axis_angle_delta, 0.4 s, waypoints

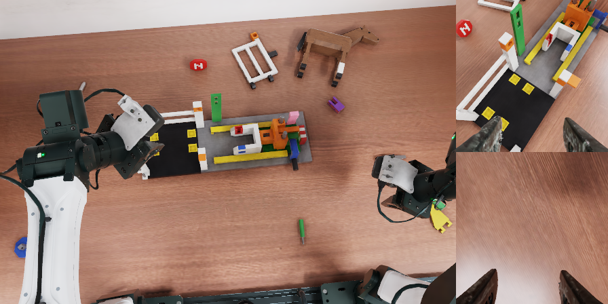R 206 -315 110, 12 30 -95, 90 -44 -3, 43. L 322 178 238, 41 -57 -71, -81 -59 0, 40. Camera 49 61 910, 33 -4 -94, -8 -100 1

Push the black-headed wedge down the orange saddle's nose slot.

right position: 4.5 -2.1 -2.7; rotation: -0.81 0.26 0.52 31.0; gripper: 4.2
left position: -10.9 11.0 -1.9; rotation: -0.43 -0.36 0.83 22.3; gripper: 4.0
